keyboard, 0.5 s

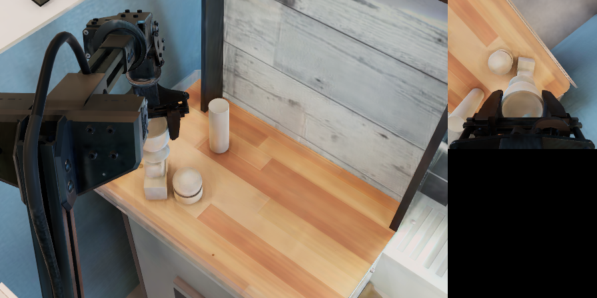R -92 544 456, 0 100 -2, -98 0 -18, 45. Camera 659, 0 79 62, 100 0 0

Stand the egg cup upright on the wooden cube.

> a3 f10 x45
